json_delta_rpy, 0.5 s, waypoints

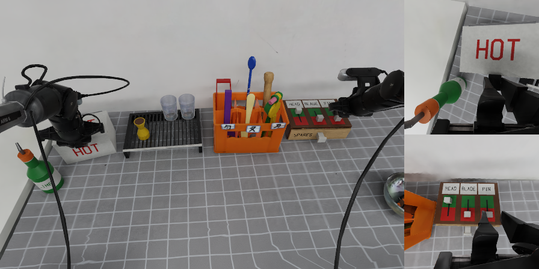R 522 -358 100, 57 0 -82, 0 -100 0, 34. L 429 381 97, 27 24 -93, 29 -94 -16, 24. Camera 11 35 589, 66 2 -75, 0 -100 -3

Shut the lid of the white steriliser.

{"right": {"position": {"x": -0.6, "y": 0.0, "z": -0.6}, "rotation": {"roll": 0.2, "pitch": 0.0, "yaw": 0.1}}, "left": {"position": {"x": -0.8, "y": 0.5, "z": -0.6}, "rotation": {"roll": -0.1, "pitch": 0.5, "yaw": -0.2}, "grip": 0.42}}
